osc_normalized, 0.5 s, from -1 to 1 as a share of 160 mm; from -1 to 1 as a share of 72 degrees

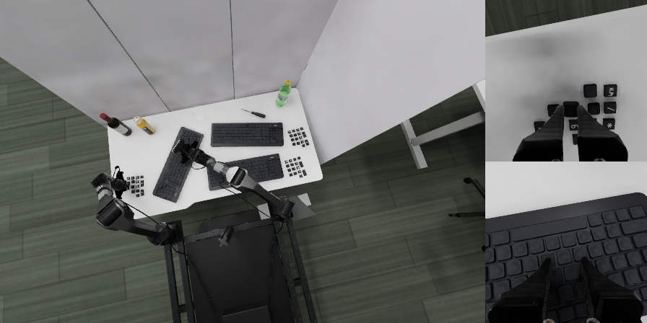R 427 166 25, 42 45 -79, 74 -67 1, 30. L 276 510 44, -2 1 -100, 99 -11 -2, 14. Camera 49 -102 1230, 20 -4 -98, -19 -98 0

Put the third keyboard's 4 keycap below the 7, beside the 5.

[0.000, 0.000, 0.000, 0.000, 0.000, 0.000, 0.36, 0.006, 0.024, -0.072, 0.001, 0.000, 0.013, 0.82]
